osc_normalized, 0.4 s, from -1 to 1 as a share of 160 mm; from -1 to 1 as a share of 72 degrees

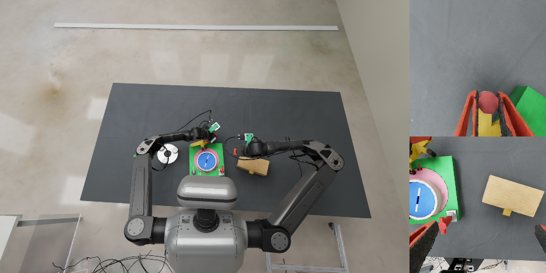R 356 -190 297, 25 -1 -97, -2 -100 0, 97. L 536 -36 106, 36 -45 -82, -78 -62 0, 18. Camera 78 5 1225, 37 1 -93, 3 -100 0

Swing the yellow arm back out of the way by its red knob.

[0.000, 0.000, 0.000, 0.000, 0.000, 0.000, -1.00, 0.095, 0.057, 0.006, -0.001, -0.002, 0.091, 0.73]
